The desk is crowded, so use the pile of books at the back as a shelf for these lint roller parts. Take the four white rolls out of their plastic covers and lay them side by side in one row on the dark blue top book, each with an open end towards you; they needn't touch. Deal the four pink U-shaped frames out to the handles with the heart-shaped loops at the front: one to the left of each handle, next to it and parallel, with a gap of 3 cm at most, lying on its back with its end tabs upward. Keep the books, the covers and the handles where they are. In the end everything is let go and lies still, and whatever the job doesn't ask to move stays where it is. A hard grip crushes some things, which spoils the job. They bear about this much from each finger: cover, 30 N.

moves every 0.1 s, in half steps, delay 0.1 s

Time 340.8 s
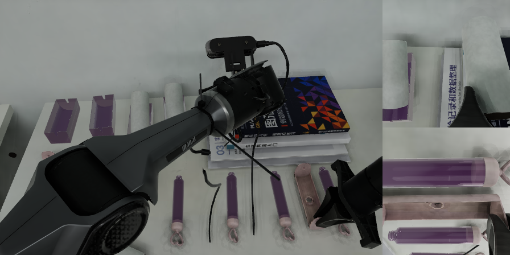C549 R548639312459591498501499400010 L518618371498567574600498504038

R504512499 L552542486510504499500
R506488500 L531546496508502501500
R506464500498502501500 L517546504
R511436501501498502500 L508538506
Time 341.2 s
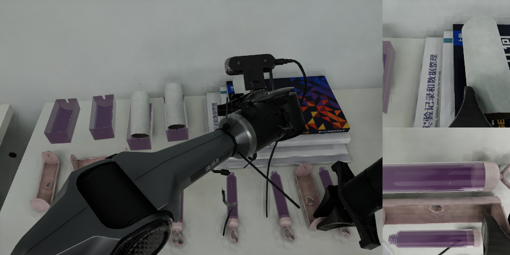C549 R549640312459591499500499400015 L525624368499564577600497503038

R514414501504494499500 L505532506
R513424499504494499500 L504524505
R523436496513486494500 L503520503
R533446495520478490500 L501516502
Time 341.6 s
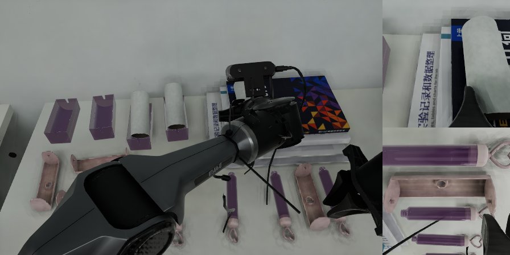C549 R551629313459591501502501400015 L525627369500563577600497503038

R537450497529472488500 L501516502500502503514
R540456497532468485500 L500516503500502503512
R540462494531468484500 L500514503500502503507
R542466493530470482500 L501512502
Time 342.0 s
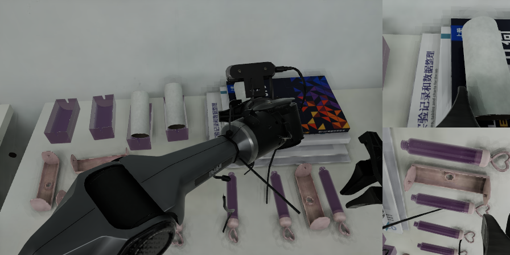C549 R556621313464593510515516402015 L526627369500563578600497503049

R543468491530470479500 L499498498
R543468491531470478500 L499482496
R543468491530470476500 L498460491
R541470496528472478500 L497446487
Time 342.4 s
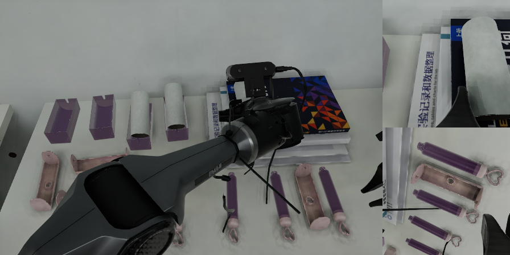C549 R562616311470594519532529410015 L526627369500563578600497502049

R531478499522480483500 L498452489
R527480500520482483500 L497456487
R524482500518484484500 L498464486
R523482499517486485500 L499468487
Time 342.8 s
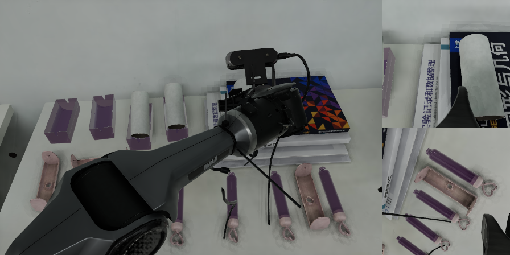C549 R567613310475593526545535418015 L525619368501563578600497502049

R521484500515488487500 L501470489
R518486500512490489500 L499476490
R517486501512490489500 L499486493
R518486500512490487500 L499492496
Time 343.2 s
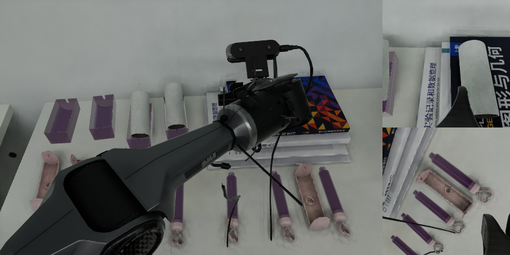C549 R569611309478593531551538423015 L525615367501563578600497502049

R518486500512490487500 L499496496498498501500
R520484498512490487500 L497498497
R516486500512492489500
R510490502509494492500 L499502496
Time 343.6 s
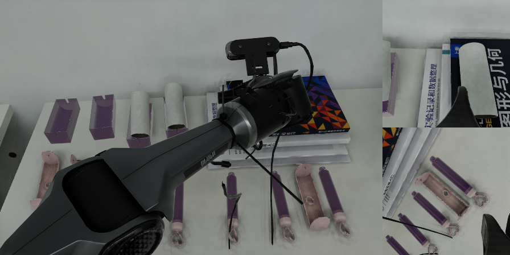C549 R572610308482592534557538427015 L525614367500563578600496502049

R508494503506496495500 L499502496
R507494505505498496500
R505494503
R504494505
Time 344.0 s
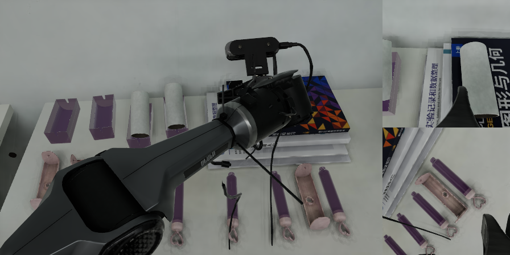C549 R572610308482592535558539429015 L525614367500563578600497503049

R504496505
R503496503
hold
hold
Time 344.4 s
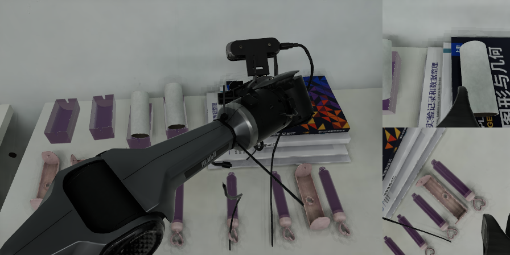C549 R573609308483592536559539429015 L525614366500563577600497503049

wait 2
R486498512502488496500 L475506508495498504500
R473496524502478493500 L451512514491498508500
R457496535504466489540 L426516519488496511500
R446500542505458488540 L409516527485494510500
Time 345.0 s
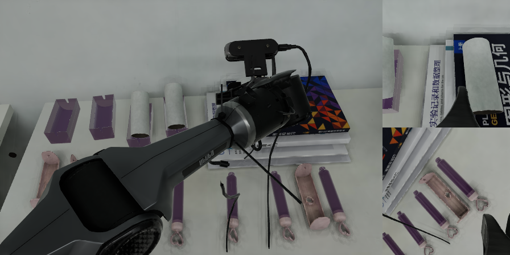C549 R570609310483592536565538434022 L522615366498565576600500502049

R438504544507454486529 L405514525484494512500
R432504544508452488509 L407514521482496510500
R428506542508452488500 L408514517484496509500
R422506539508454488500 L407516512483496507500
